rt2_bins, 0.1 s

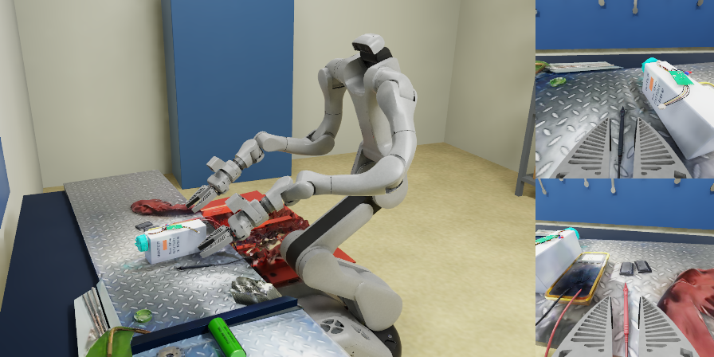R 493 -182 62, 83 18 -53, 21 -98 -1, 45. L 551 183 62, 84 -9 -53, -11 -99 0, 41. Base. Camera 942 1678 869, -36 -87 -34, -92 38 0

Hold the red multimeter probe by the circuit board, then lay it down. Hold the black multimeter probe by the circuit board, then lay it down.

0 128 128 128 128 128 128 159 128 128 128 129 128 128 164 128 128 128
